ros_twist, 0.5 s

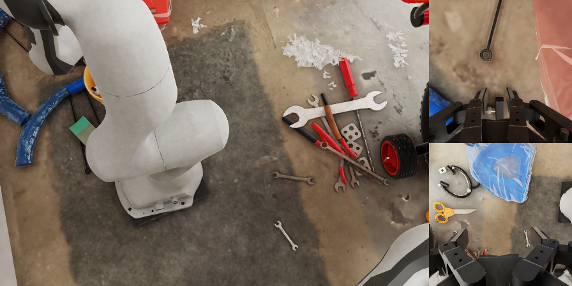R 326 -211 320, -1 -2 -100, -100 0 1, 85. L -106 619 20, -1 0 -100, 67 74 -1, 28. Camera 16 -5 1072, 10 23 -97, 92 -40 0

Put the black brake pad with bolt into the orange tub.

right_twist: {linear: {x: 0.000, y: 0.000, z: 0.000}, angular: {x: 0.00, y: 0.00, z: 0.00}}
right_gripper: {position: 0.085}
left_twist: {linear: {x: 0.000, y: 0.000, z: 0.000}, angular: {x: 0.00, y: 0.00, z: 0.00}}
left_gripper: {position: 0.000}
